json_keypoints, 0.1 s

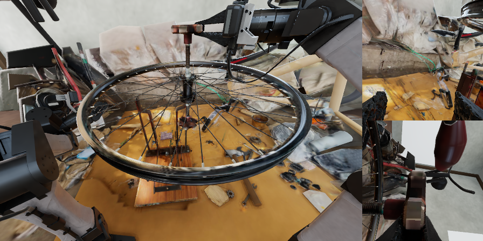R 268 -10 596, 14 99 4, -14 -2 99, 16. L 365 402 360, 84 -51 19, -55 -81 20, 62. Camera -85 6 556, 85 9 -52, 8 -100 -4
{"right": {"points": [251.6, -128.9, 591.2, 271.0, -9.7, 578.6, 265.9, -10.6, 614.2]}, "left": {"points": [264.9, 463.4, 336.7, 342.9, 368.5, 368.1, 387.5, 435.2, 351.9]}}

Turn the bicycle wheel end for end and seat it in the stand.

{"right": {"points": [246.1, -129.7, 604.9, 261.3, -10.3, 608.0, 256.5, -11.9, 627.3]}, "left": {"points": [260.5, 435.2, 317.1, 344.4, 348.2, 355.3, 384.9, 412.5, 326.1]}}
